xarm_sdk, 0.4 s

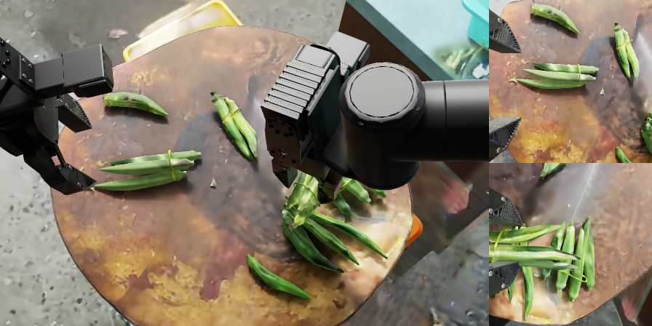R 404 -142 220, -5 -10 -99, -68 -73 11, 45. L 494 153 271, -1 -26 -97, -100 4 0, 80. Camera 148 11 957, 39 -9 -92, -21 -98 0
right.set_servo_cartesian([404.1, -141.6, 219.8, 173.8, -1.6, -42.8])
right.set_gripper_position(358)
left.set_servo_cartesian([493.9, 152.8, 270.8, -179.9, -15.2, -92.4])
left.set_gripper_position(628)

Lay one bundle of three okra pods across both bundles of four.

right.set_servo_cartesian([405.3, -150.4, 212.4, 173.6, -1.7, -44.3])
right.set_gripper_position(304)
left.set_servo_cartesian([493.9, 152.7, 270.9, -179.9, -15.2, -92.4])
left.set_gripper_position(621)
